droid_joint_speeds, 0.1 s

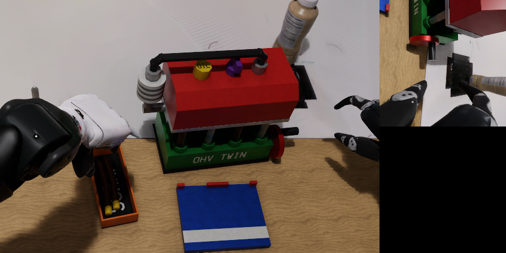R joints -21 -14 -9 -14 -56 -5 35, 504 -191 137, 57 44 -69, 73 11 67, 42, tips -1 86 173, -2 145 179, -14 100 120, -32 100 119, -50 103 119. L joints -50 62 -44 -28 24 12 -51, 399 220 153, 0 0 -100, 81 -59 0, 45, tips -1 92 167, -6 151 175, 7 102 116, 26 106 115, 44 111 111. Camera 6 217 759, 60 -17 -78, -7 -98 16

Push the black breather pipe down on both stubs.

[0.01, -0.01, 0.00, 0.00, 0.01, 0.01, 0.01, 0.52, 0.000, 0.000, 0.000, 0.000, 0.000, 0.000, 0.000, 0.000, 0.000, 0.000, 0.000, 0.000, 0.000, 0.000, 0.000, 0.00, 0.00, 0.00, 0.00, 0.00, 0.00, 0.00, 0.48, 0.000, 0.000, 0.000, 0.000, 0.000, 0.000, 0.000, 0.000, 0.000, 0.000, 0.000, 0.000, 0.000, 0.000, 0.000]
